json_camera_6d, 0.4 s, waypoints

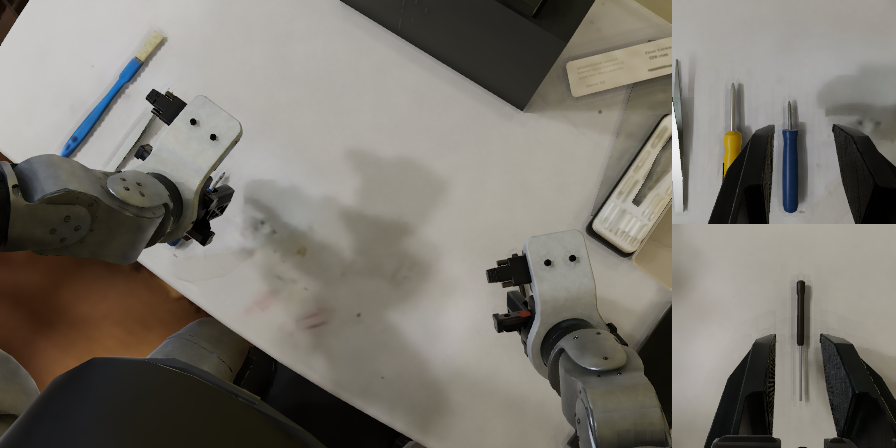R 174 65 812, -11 -31 94, 98 -18 5, 23. L -111 -40 809, 27 -20 94, 80 59 -11, 32. Camera 845, 0 -18 -98
{"right": {"position": [0.174, 0.065, 0.812], "rotation": [-0.149, -0.934, -0.324, 0.983, -0.175, 0.052], "gripper": 0.023}, "left": {"position": [-0.111, -0.040, 0.809], "rotation": [0.534, -0.783, -0.319, 0.800, 0.590, -0.108], "gripper": 0.032}}

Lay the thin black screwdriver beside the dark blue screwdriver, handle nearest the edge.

{"right": {"position": [0.174, 0.061, 0.832], "rotation": [-0.155, -0.933, -0.325, 0.983, -0.179, 0.044], "gripper": 0.023}, "left": {"position": [-0.111, -0.040, 0.809], "rotation": [0.534, -0.783, -0.318, 0.800, 0.590, -0.107], "gripper": 0.032}}
